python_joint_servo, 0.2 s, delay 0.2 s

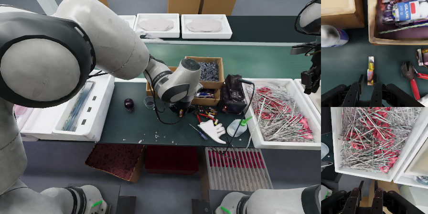R joints -13 15 -13 -107 -15 100 -36, 436 -596 236, -43 -13 -89, 27 -96 1, 25. L joints -20 35 -22 -117 23 147 -55, 434 -92 13, 0 0 -100, -5 -100 0, 25. Camera 53 -13 702, 52 4 -85, 4 -100 -2
right.servo_j([-0.232, 0.261, -0.222, -1.862, -0.267, 1.751, -0.636])
right.gripper.move(0.025)
left.servo_j([-0.346, 0.611, -0.386, -2.035, 0.403, 2.567, -0.968])
left.gripper.move(0.025)

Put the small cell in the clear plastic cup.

right.servo_j([-0.241, 0.247, -0.218, -1.876, -0.247, 1.762, -0.640])
right.gripper.move(0.026)
left.servo_j([-0.351, 0.623, -0.383, -2.020, 0.405, 2.565, -0.969])
